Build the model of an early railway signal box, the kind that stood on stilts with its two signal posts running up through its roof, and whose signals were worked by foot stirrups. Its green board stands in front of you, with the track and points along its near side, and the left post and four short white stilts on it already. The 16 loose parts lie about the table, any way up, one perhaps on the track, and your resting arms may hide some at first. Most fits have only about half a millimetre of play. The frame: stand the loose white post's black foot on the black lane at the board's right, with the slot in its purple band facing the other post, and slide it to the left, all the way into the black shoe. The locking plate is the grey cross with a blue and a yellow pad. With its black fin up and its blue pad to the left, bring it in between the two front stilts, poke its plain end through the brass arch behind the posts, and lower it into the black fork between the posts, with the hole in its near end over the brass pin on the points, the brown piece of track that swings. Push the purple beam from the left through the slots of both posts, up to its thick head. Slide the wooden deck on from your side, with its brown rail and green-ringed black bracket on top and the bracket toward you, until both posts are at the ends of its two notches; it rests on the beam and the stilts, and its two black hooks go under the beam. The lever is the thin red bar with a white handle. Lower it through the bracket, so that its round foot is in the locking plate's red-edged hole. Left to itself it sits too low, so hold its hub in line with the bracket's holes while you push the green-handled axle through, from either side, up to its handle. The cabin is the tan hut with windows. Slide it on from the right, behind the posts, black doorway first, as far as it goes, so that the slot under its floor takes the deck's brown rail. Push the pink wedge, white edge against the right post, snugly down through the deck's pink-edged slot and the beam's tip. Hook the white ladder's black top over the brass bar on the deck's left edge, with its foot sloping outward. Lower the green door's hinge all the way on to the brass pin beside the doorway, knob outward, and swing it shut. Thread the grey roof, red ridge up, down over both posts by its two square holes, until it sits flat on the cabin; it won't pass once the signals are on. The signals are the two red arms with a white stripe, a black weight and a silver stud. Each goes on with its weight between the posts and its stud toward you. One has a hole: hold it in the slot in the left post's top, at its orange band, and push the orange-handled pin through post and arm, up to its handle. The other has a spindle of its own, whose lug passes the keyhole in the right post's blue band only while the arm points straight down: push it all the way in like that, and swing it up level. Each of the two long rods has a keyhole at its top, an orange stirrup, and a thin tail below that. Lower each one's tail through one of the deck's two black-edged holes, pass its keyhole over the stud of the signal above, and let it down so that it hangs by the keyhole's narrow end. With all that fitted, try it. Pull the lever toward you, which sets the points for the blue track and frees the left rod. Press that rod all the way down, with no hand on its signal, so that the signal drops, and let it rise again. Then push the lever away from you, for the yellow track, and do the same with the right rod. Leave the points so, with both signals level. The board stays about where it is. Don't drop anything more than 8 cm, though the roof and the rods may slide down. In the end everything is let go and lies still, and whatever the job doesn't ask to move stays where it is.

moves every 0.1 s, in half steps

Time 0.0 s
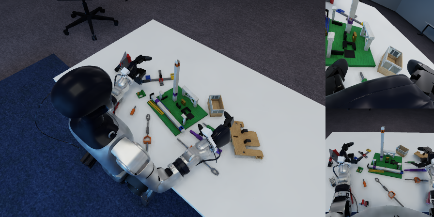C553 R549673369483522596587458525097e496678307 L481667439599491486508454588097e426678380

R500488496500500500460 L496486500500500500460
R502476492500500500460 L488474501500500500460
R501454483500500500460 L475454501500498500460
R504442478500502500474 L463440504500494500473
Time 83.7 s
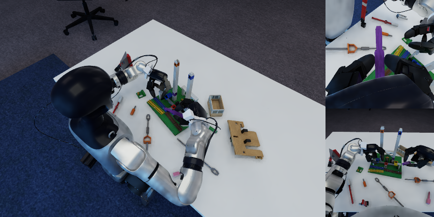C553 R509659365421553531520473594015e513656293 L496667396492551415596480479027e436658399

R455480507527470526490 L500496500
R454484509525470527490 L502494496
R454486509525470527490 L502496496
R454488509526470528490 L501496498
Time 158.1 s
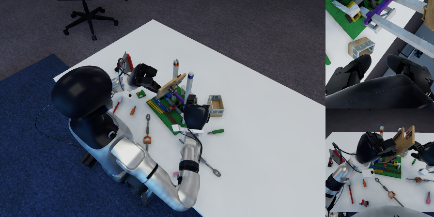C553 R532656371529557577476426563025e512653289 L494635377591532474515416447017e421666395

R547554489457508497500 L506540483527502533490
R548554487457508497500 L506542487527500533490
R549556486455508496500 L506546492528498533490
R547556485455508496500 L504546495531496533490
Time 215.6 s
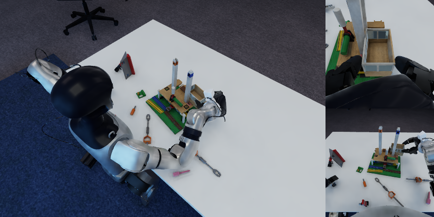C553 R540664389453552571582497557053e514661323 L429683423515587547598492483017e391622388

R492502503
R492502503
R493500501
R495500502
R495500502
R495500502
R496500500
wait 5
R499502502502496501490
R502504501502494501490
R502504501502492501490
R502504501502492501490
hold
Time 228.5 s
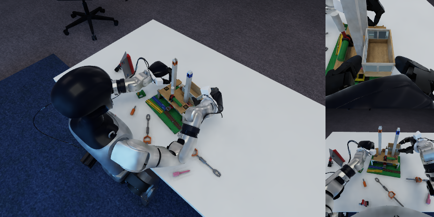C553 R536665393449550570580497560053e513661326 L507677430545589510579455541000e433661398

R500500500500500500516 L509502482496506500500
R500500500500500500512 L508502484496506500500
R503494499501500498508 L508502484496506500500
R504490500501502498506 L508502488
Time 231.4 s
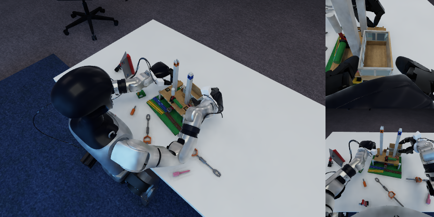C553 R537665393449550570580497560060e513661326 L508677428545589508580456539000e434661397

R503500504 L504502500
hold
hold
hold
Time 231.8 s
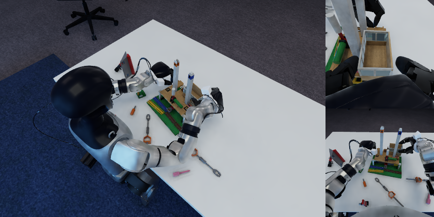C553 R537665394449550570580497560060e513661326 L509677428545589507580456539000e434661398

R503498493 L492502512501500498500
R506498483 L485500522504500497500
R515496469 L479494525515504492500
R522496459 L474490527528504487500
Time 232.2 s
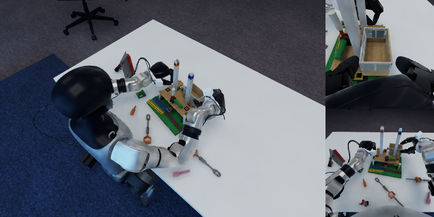C553 R539665390450551570580497560060e513661324 L508677428549587508581452532000e433661398

R520520458497490512500 L472482522536504484500
R515544459496482522500 L474474517543504485500
R507562466495478529500 L479470508543506485500
R500566471496478531500 L482468500543508485500
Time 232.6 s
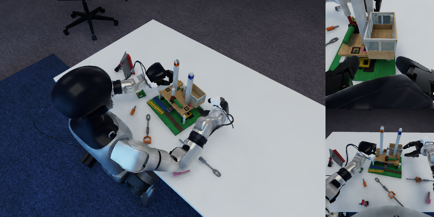C553 R541672384438546563574507567060e514661320 L507674425558579520578439512000e428662398

R497542483497486521500 L479468499541510484500
R501520489499494511500 L474468499540510481500
R501506494 L471472491537514482500
R500502496 L472472484535516481500
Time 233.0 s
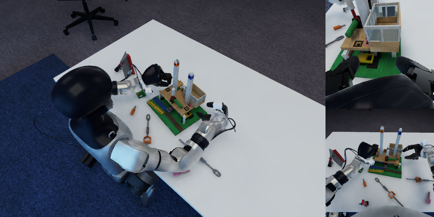C553 R541676383433543560570512570060e514661320 L505669418569568525571431488000e423662398

R500500496 L476476471533520482500
R500500496 L481480460531522486500
R500502496 L476490453530524488500
L471498449529524490500
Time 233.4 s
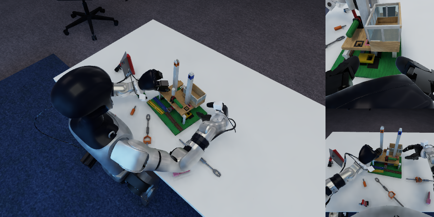C553 R541676383432542560570512570060e514661320 L502667406579558520561429464000e419662398

L474500475519512493500
L476512486517508497500
L472522493516506499500
L472528493516506499500
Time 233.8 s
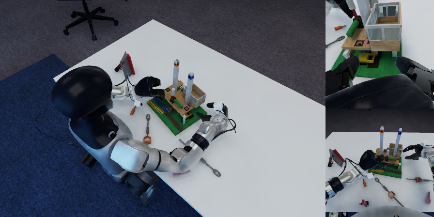C553 R541676382432542560570513570060e514661319 L499670398582556514554432452000e416662397

L480518506512500499500
L488518512512496499500
L491522518511494501500
L492524521511492501500
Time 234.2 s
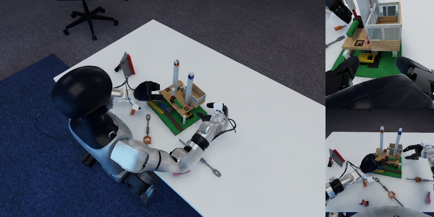C553 R541676382432542560570513570060e514661319 L498673394582555512552434446000e416663396

L493520523509492500500
L499514526507490499500
L501510529504490500500
L505508531505490498500
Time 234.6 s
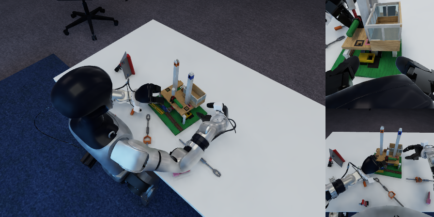C553 R541676382432542560570513570061e514661319 L499676394582556512552435445000e417664396

L507506532505490498500
L505504531505488498500
L499500530505488498500
L494498531505490498500
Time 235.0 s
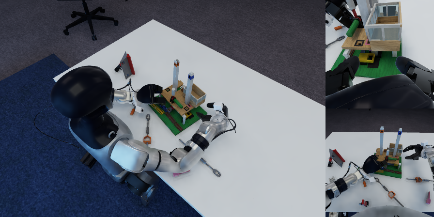C553 R541676382432542560570513570061e514661319 L501677394582556512552435445000e419664396

L494498531505490498500
L493498530505490498500
L493496530504488497500
L496496522504490497500
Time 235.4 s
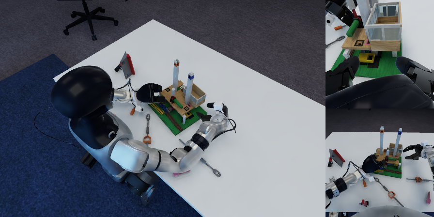C553 R541676382432542560570513570061e514661319 L500677396582556515554436445000e419664396

L497496516502494496500
L498500510
L497502505
hold
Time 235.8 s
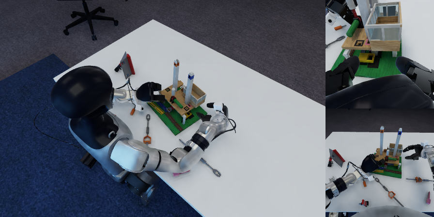C553 R541676382432542560570513570061e514661319 L500677398582555517554435446000e419664396

hold
hold
R500500500500500500460 L502500501
R500500500500500500460 L504500502
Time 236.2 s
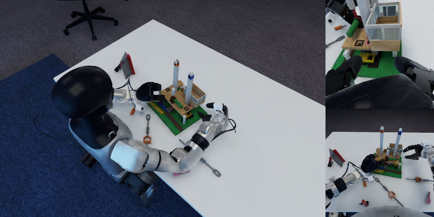C553 R541676382432542560570513570045e514661319 L500677398582555517554435446000e419664396

R500500500500500500460 L505500503
R500500500500500500464 L506498501
R500500500500500500476 L509496500
R500500500500500500490 L509496500
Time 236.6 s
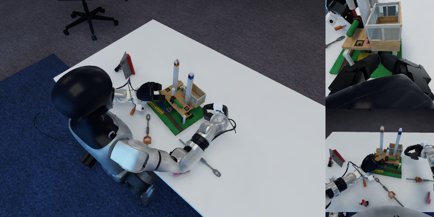C553 R541676382432542560570513570000e514661319 L500677399582555517554436446000e419664396

R495500506 L507496499
R490498511 L505496498
R490500513 L505496498
R489500515 L505496498
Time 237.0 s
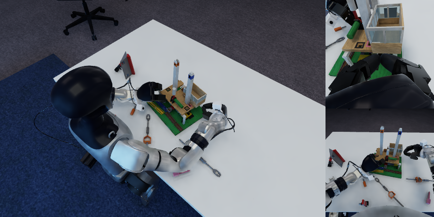C553 R540676384432541561570513570000e514662320 L501677399582555517554436446000e420664396

R490500517 L503496499
R489498519 L503496499
R491498514 L503496499
R497498507
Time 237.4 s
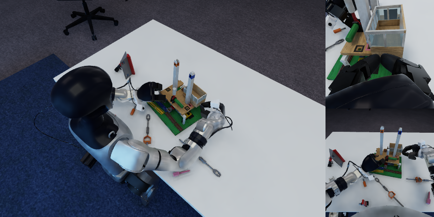C553 R539676385432541560570513570000e514662321 L501677399582555517554436446000e420664396

R500498504
R500498504
R500498504
R498498504
hold
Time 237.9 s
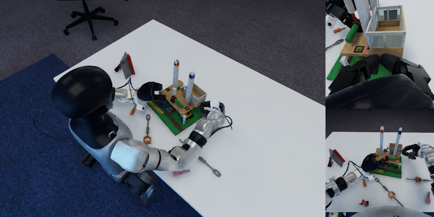C553 R538676386432541560570513570000e514662321 L501677399582555516554436446000e420664396

hold
hold
hold
R498498508
R498498513
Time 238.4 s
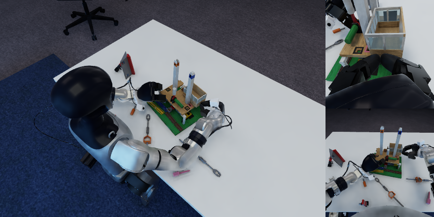C553 R538675387432542560570512570000e514662322 L501677399582555516554436446000e420664396

R496502513
R492504512
R489502510
R489502508
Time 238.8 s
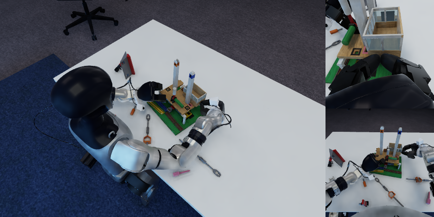C553 R538676388433542561571512569000e513662323 L501677399582555517554436446000e420664396

R488502506
R495500502
hold
hold
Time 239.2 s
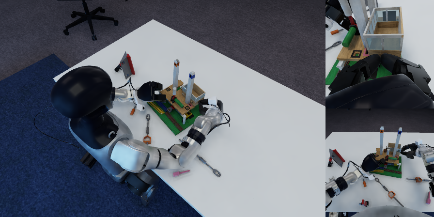C553 R537676389432542561570513570000e513662323 L501677399582555517554436446000e420664396

hold
R496500505
R492500512
R490500515
R490500515
R496500509
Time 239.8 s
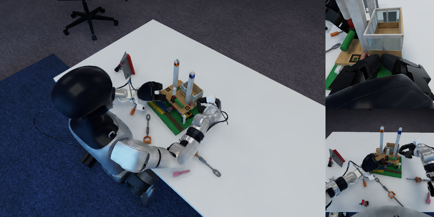C553 R535675391432541560570513570000e513662325 L501677399582554517554435446000e420664396

R495500511
R494498513
R494500513
R497500505
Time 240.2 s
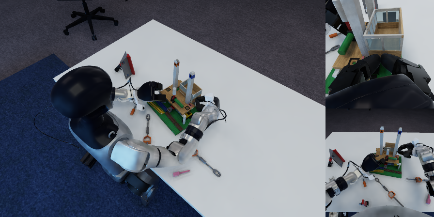C553 R534675393432541560570513570000e512662326 L501677399582554517554435446000e420664396

hold
hold
hold
hold
R497500505
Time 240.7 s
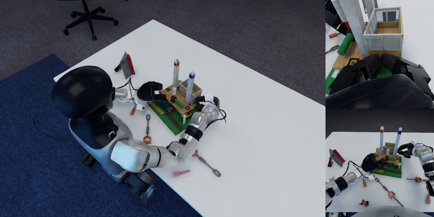C553 R534675393432542560570513570000e512662326 L501677399582554517554435446000e420664396

R492500512
R493500510
R493500510
R493500510
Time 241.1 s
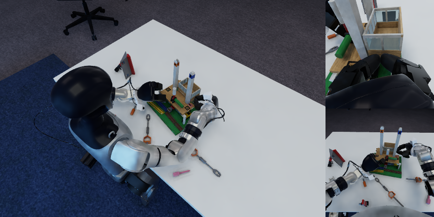C553 R533675395432542560570513570000e512662327 L501677399582554517554435446000e420664396

R494498508
R494500508
R494500508
R495500506
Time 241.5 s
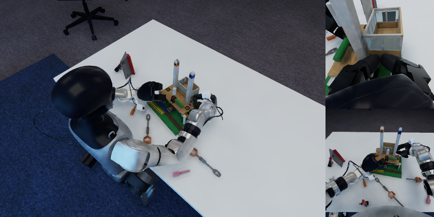C553 R532675396432542560570513570000e511662328 L501677399582554517554435446000e420664396

hold
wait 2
R508498488501498498500
R517496475
R519496451500492491500
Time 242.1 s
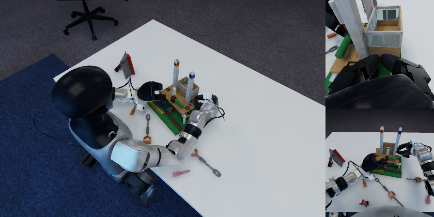C553 R534675393433544560570512571000e512662326 L501677399582554517554435446000e420664396

R516498434497488483500
R500500429495480473500
R485500433495474469500
R475504437494470466500 L486498498501498503500
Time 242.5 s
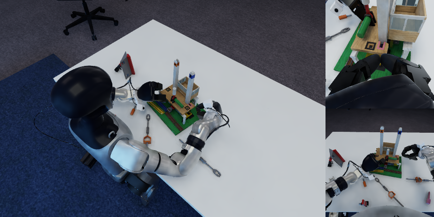C553 R534676381434556550563505578000e513663315 L501677399582555517554436446000e419664396

R472506438493470463500 L472496493
R472506438494472462500 L449492496501494507500
R472506438494472462500 L438490499502492510500
R477504445494476466500 L429492509503490512500
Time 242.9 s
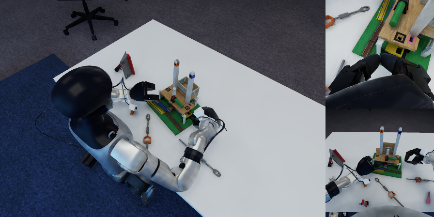C553 R529678370440572535548497588000e512664304 L491677399577560521560440447000e410661396

R483500452496480471500 L431494516502488514500
R486502456497482474500 L428496521501486516500
R488502456496482476500 L429498524500484518500
R488502456495482473500 L428500526500484518500
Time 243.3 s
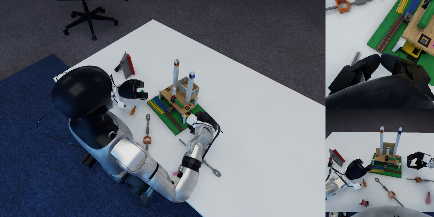C553 R525679362448582525535493593000e510662296 L478678403568568528571449452000e399653395

R489502457495484473500 L428502526500484518500
R495502469498490481500 L455500516499490511500
R497500470500490482500 L455500516499490511500
R493502463496490480500 L442504523501486516500
